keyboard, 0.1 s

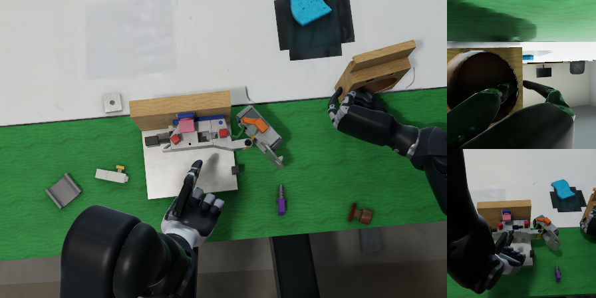R 224 1162 267, -27 32 91, -96 -5 -27, 6, tips 7 101 170, 9 128 182, -6 94 121, -25 98 124, -43 98 120. L -42 1064 112, 25 0 97, -3 100 1, 21, tips 5 116 163, 5 163 167, 14 113 108, 34 116 106, 51 119 104. Camera 1218, 0 99 13, 100 0 0

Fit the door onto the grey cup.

R> d2 f2 l1 x6 L> x1
